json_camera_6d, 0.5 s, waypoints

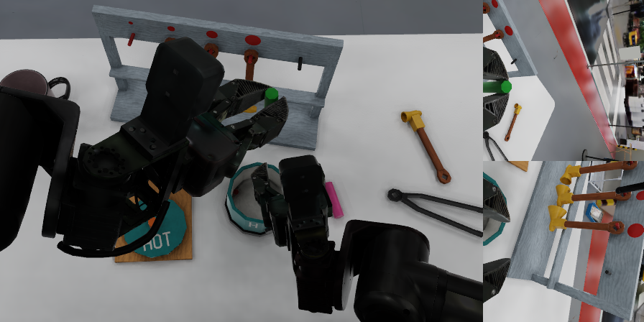R 66 5 832, -10 -53 84, 99 -16 1, 49. L 34 -70 587, 60 -40 69, 73 63 -26, 15. Camera 865, 3 -41 -91
{"right": {"position": [0.066, 0.005, 0.832], "rotation": [-0.126, -0.831, -0.542, 0.987, -0.160, 0.014], "gripper": 0.049}, "left": {"position": [0.034, -0.070, 0.587], "rotation": [0.332, -0.663, -0.671, 0.731, 0.630, -0.261], "gripper": 0.015}}

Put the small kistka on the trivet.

{"right": {"position": [0.254, -0.022, 0.882], "rotation": [-0.161, -0.958, -0.237, 0.973, -0.194, 0.126], "gripper": 0.049}, "left": {"position": [0.034, -0.071, 0.587], "rotation": [0.332, -0.663, -0.671, 0.731, 0.630, -0.261], "gripper": 0.000}}
